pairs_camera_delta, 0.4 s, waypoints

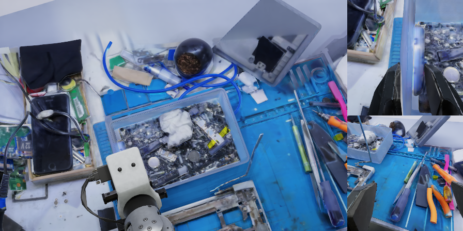R 304 128 653, -56 -62 55, 81 -55 21, 80. L -78 88 754, -29 -45 84, 94 -31 16, 23. Camera 789, 0 -33 -95

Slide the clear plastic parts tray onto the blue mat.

L: position x=+5 y=+8 z=+0 rotation rx=-0.4 ry=+1.2 rz=-0.4 grip=-23
